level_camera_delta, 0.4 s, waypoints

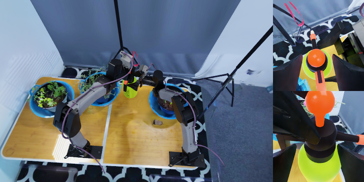R -33 805 583, -96 -4 26, 26 1 96, 87. L -36 733 591, 49 39 78, 85 0 -53, 64. Camera 993, 1 85 52, 100 -1 0

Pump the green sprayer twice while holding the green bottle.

R500495506501502501500 L500486504503499498499
